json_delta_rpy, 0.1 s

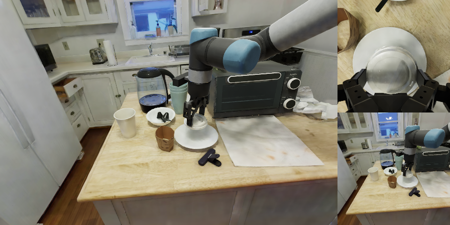R 650 76 89, 7 2 -100, 18 -98 0, 80. Camera 319 460 405, 69 -53 -49, -64 -76 -7

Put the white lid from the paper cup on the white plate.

{"arm": {"position": {"x": -0.9, "y": 1.4, "z": -12.6}}}
